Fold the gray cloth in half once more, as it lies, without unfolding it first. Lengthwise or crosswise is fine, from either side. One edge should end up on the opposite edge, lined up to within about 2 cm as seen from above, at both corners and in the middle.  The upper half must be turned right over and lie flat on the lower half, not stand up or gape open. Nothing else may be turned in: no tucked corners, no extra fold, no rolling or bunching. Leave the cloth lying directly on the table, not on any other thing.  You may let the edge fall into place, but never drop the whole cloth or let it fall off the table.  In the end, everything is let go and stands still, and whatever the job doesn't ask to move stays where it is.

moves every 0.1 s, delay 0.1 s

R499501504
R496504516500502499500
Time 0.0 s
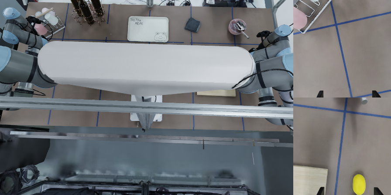C577 R708804405504600499599496509087 L303791421498600498597502477088

R491510534501504498500
R483516557501506497500
R472523580502508495500
R457529601503511495500
R439535618505513495500
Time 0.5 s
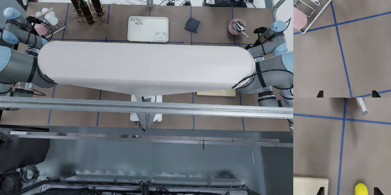C577 R704807417507600499600493504087 L303791421498600498597502477088

R447528595504510496500
R429532603505512496500
R409535608506513497500
R423529587505510498500
R400532595506512499500
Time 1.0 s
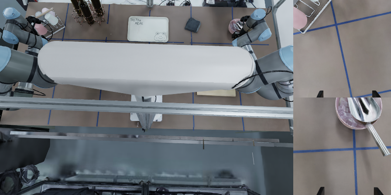C577 R684818453512599503599488490087 L303791421498600498597502477088

R423524568505509499500
R399528576506511500500
R374531580507512501500
R393526565506510502500
R371527566507512503500
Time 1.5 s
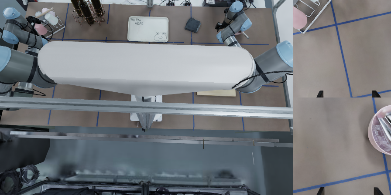C577 R659825475513599507597489480087 L303791421498600498597502477088

R403520546505509502500
R384521545505510503500
R370521542506511504500
R393516532505509504500
R385516529505509505500
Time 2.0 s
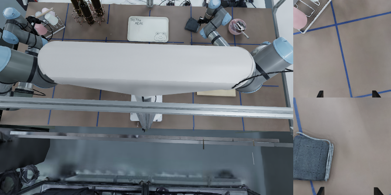C577 R625832491511599511595493469087 L303791421498600498597502477088

R389513523504509505500
R396512518504508505500
R415509513503507504500
R441506508502504503500
R464503504501503502500
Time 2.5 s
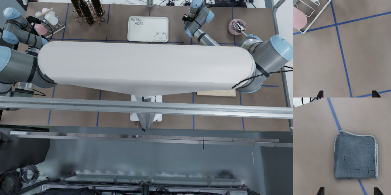C577 R594836499508599515592499460087 L303791421498600498597502477088

R481502502
R490501501
R495500501
R497500501
hold
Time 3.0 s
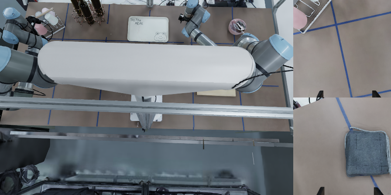C577 R588837500507599515591500458087 L303791421498600498597502477088

hold
hold
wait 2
R502502505500499494491
R504505510501498489491
R504505511501498488491
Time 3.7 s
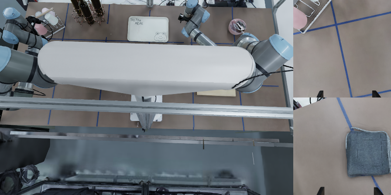C577 R587837500508598516591499459087 L303791421498600498597502477088

R505506514501498485490
R506507516501498483490
R505506514500498485491
R505507516500498483482
R505507517501498482483
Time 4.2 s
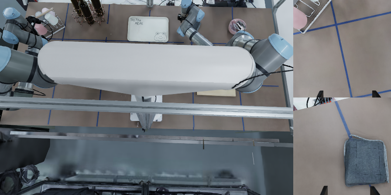C577 R589839505522596517591486461074 L303791421498600498597502477088

R505506514501498485490
R505507516501498483482
R506507517501498482490
R505506514500499485491
R505506515500498484482
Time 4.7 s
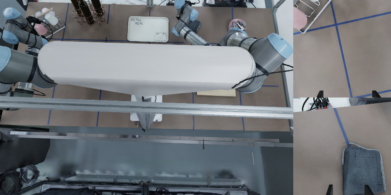C577 R591841510538591518588470462056 L303791421498600498597502477088

R505506515500498484490
R504506514501498485491
R504506515501498485482
R504505514501499486490
R504505513501499486491
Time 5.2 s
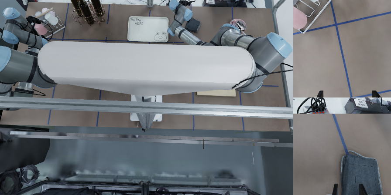C577 R592843514552583519582457464042 L303791421498600498597502477088

R503504512501499488491
R504505508500499491500
R504506505500499494500
R504507503500499497500
R504507501
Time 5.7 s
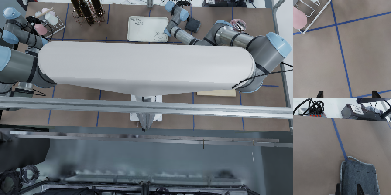C577 R593845517561577520577448464033 L303791421498600498597502477088

R504507501
R504506500
R503505500
R503505500
R503504500
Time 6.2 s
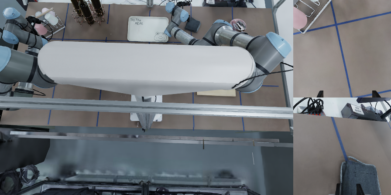C577 R595846517561576520577447465033 L303791421498600498597502477088

R503504500
R502504500
R502504500
R502504500
R502503500
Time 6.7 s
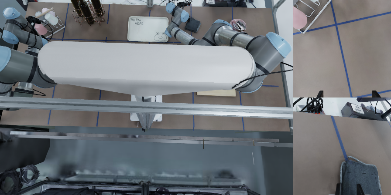C577 R596848517561576520577447465033 L303791421498600498597502477088

R502503500
R502503500
R502503500
R501503500500500500467
R501503500500500500467
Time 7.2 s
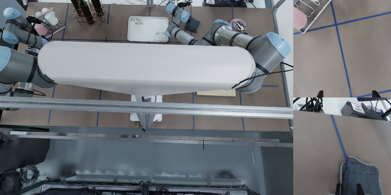C577 R596849517561576520577447465033 L303791421498600498597502477088

R501502500500500500467
hold
R501501499500500500482
R501501499500500500491
R501501499500500500491
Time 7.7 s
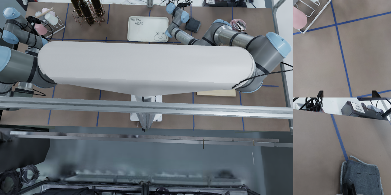C577 R597849517561576520577447465009 L303791421498600498597502477088

R501501499500500500491
R502501499
hold
hold
hold
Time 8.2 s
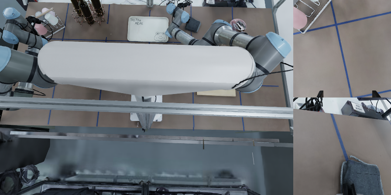C577 R597850517561576520577447465009 L303791421498600498597502477088

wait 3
R500497500503500506491
R500494500505500512491
R501491500508500518491
R503488501509501522491
R504486500510501524491
R503485500511500525491
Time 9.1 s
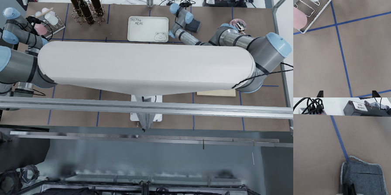C577 R597849517552582524583459462009 L303791421498600498597502477088

R504485499511500525491
R504485499511500526491
R504485499511500526491
R505485498511500526491
R506485498511500526491
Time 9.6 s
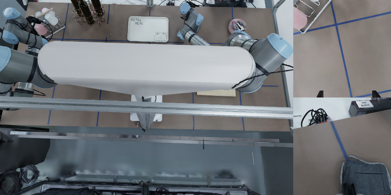C577 R598845516529589535590486459009 L303791421498600498597502477088

R507485498511500526491
R508485497511500526491
R509485497511500526491
R510486496511500526491
R511486496511500526491
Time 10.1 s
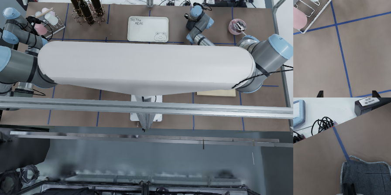C577 R600841515503588546589518459009 L303791421498600498597502477088

R512487495512500526491
R513487495512500527491
R515488494512500528491
R516488494512500528491
R518490493511500525491
